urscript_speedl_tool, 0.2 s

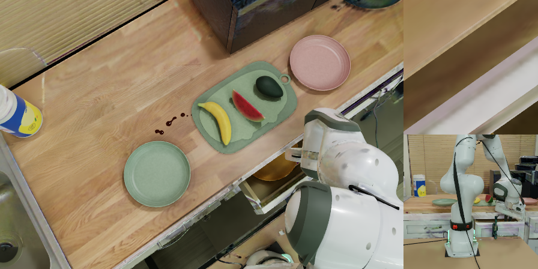R 333 1097 231, -24 92 31, 97 24 4, 7. Camera 991, 0 97 25, 100 0 0

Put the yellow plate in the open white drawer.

speedl(in_tool([0.001, -0.002, 0.001, 0.00, 0.01, 0.02]), a=5)
rq_move(180)
